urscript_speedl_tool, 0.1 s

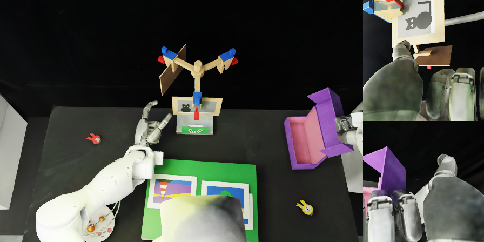R 548 932 513, 6 14 99, 28 -95 12, 95, tips -62 -44 199, -61 -154 198, -22 -77 99, -1 -79 92, 17 -86 81. L -67 1058 560, 80 -13 59, -46 49 74, 95, tips -60 47 197, -64 158 196, -20 76 100, 0 78 94, 19 84 83. Camera 1232, 0 90 45, 100 1 0

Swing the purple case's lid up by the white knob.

speedl(in_tool([-0.011, -0.003, 0.003, 0.05, -0.02, -0.06]), a=5) # right
rq_move(0) # right
set_thumb([0.000, 0.000, 0.000]) # right
set_index([0.000, 0.000, 0.000]) # right
set_middle([0.000, 0.000, 0.000]) # right
set_ring([0.000, 0.000, 0.000]) # right
set_little([0.000, 0.000, 0.000]) # right
speedl(in_tool([0.000, 0.000, 0.000, 0.00, 0.00, 0.00]), a=5) # left
rq_move(0) # left
set_thumb([0.000, 0.000, 0.000]) # left
set_index([0.000, 0.000, 0.000]) # left
set_middle([0.000, 0.000, 0.000]) # left
set_ring([0.000, 0.000, 0.000]) # left
set_little([0.000, 0.000, 0.000]) # left
